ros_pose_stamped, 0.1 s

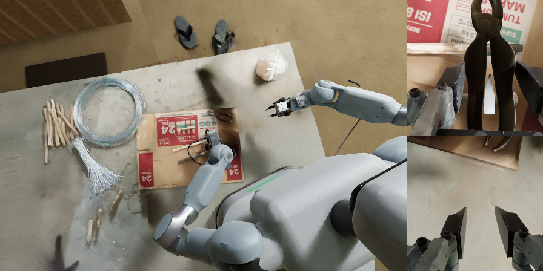R 328 -222 147, 19 48 -86, 98 -14 14, 31. L 340 105 64, 34 -6 -94, -15 -99 1, 47. Camera 214 216 1262, 14 -7 -99, -46 -89 0
right_pose: {position: {x: 0.3283, y: -0.2217, z: 0.1470}, orientation: {x: -0.717, y: -0.643, z: -0.241, w: 0.118}}
right_gripper: {position: 0.0310}
left_pose: {position: {x: 0.3397, y: 0.1050, z: 0.0637}, orientation: {x: 0.982, y: -0.074, z: 0.174, w: 0.016}}
left_gripper: {position: 0.0473}

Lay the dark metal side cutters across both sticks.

right_pose: {position: {x: 0.3282, y: -0.2217, z: 0.1469}, orientation: {x: -0.717, y: -0.643, z: -0.241, w: 0.117}}
right_gripper: {position: 0.0322}
left_pose: {position: {x: 0.3346, y: 0.1104, z: 0.0433}, orientation: {x: 0.981, y: -0.086, z: 0.173, w: 0.014}}
left_gripper: {position: 0.0033}
